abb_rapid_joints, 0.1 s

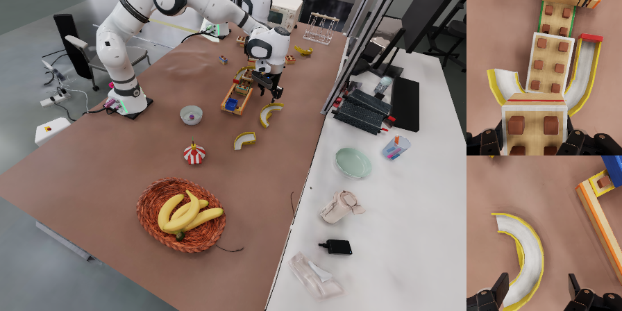R joints 45 46 -28 -80 25 122 123, 664 -207 111, 0 0 -100, -94 35 0, 75. L joints -73 29 31 -108 -18 131 42, 459 89 124, 1 -1 -100, -96 -27 0, 64. Camera 851 -1151 851, -20 55 -81, 90 43 7
T_ROB_R: MoveAbsJ [45.3,45.9,-27.9,-80.2,25.0,121.7,123.4], vmax, fine, tool0;
T_ROB_R: g_MoveTo 74.6;
T_ROB_L: MoveAbsJ [-73.4,28.8,30.5,-107.8,-18.1,131.5,42.4], vmax, fine, tool0;
T_ROB_L: g_MoveTo 64.5;

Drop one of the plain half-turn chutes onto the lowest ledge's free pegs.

T_ROB_R: g_MoveTo 74.2;
T_ROB_L: MoveAbsJ [-72.6,31.2,28.9,-103.5,-18.3,129.8,44.8], vmax, fine, tool0;
T_ROB_L: g_MoveTo 24.5;
